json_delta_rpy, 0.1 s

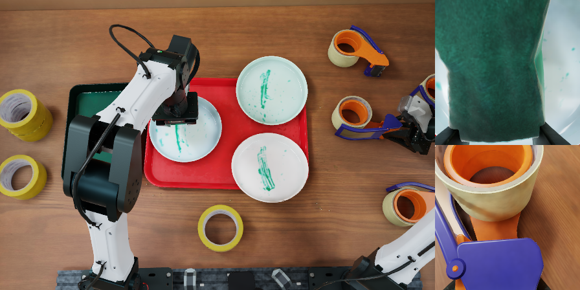R 363 -382 38, 32 63 -70, 88 -47 -2, 40. L 375 143 66, -3 0 -100, 4 -100 -1, 44. Camera 27 36 890, 33 1 -94, 0 -100 -2

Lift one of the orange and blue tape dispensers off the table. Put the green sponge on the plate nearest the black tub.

{"right": {"grip": 0.00}, "left": {"position": {"x": 0.4, "y": -0.6, "z": -4.8}, "rotation": {"roll": 0.0, "pitch": -0.1, "yaw": 0.0}, "grip": 0.37}}
